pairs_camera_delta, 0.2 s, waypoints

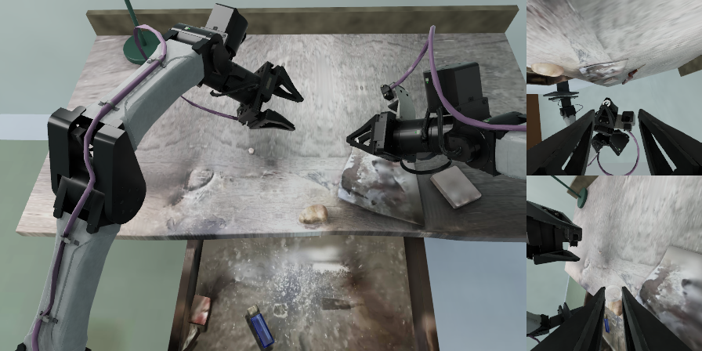R 172 -63 661, -64 -2 77, 76 16 63, 20. L 55 -120 685, 85 37 37, 28 -92 27, 56. Camera 672, -5 -50 -86

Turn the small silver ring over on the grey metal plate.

R: position x=+21 y=+19 z=+10 rotation rx=-3.0 ry=+10.0 rz=-11.4 grip=-3 | L: position x=+0 y=+0 z=+0 rotation rx=+0.1 ry=+0.0 rz=+0.0 grip=+1
